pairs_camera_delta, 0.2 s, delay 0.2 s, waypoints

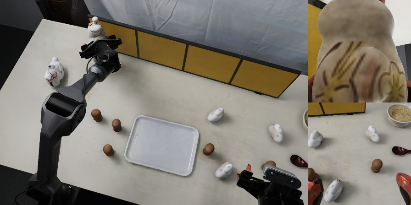R 317 207 740, 30 -34 89, 93 33 -18, 99. L -228 -239 1056, -37 -47 80, -90 38 -20, 84. Camera 985, 0 -43 -90

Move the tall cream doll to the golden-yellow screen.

R: position x=+0 y=+0 z=+0 rotation rx=-0.4 ry=+0.2 rz=-0.1 grip=+1 | L: position x=-1 y=+15 z=+31 rotation rx=+0.3 ry=+0.0 rz=+0.3 grip=-41
